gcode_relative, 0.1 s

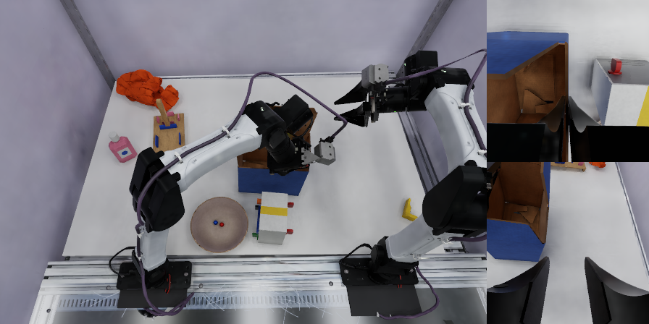R 349 -193 277, 21 93 -31, 95 -11 31, 37. L 235 -56 159, -2 -44 -90, -100 8 -2, 3. Camera -137 47 855, 50 1 -86, -1 -100 -2

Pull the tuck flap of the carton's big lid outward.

T1 G91 G1 X-2.0 Y0.7 Z2.3 A0.1 B-0.2 C0.3 S37.3
T2 G91 G1 X-0.5 Y0.3 Z-0.5 A0.2 B0.0 C0.0 S0.0
